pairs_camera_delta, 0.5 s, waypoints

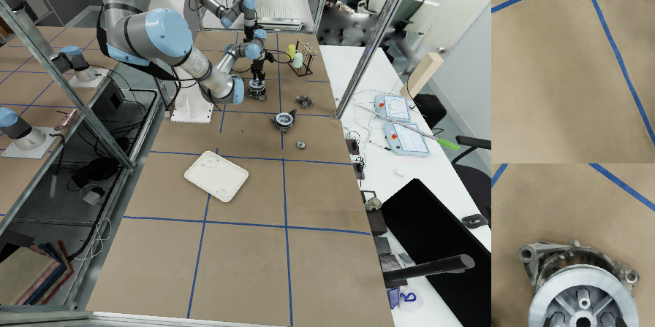R 82 -580 1475, -1 57 82, 51 71 -49, 63. L 27 -887 1622, -1 57 82, -45 73 -51, 87. Camera 1004, 1 -57 -82

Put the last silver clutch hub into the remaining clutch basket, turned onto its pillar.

R: position x=+5 y=-1 z=+7 rotation rx=+0.3 ry=+0.1 rz=-0.1 grip=-41 | L: position x=+0 y=+0 z=+0 grip=+1
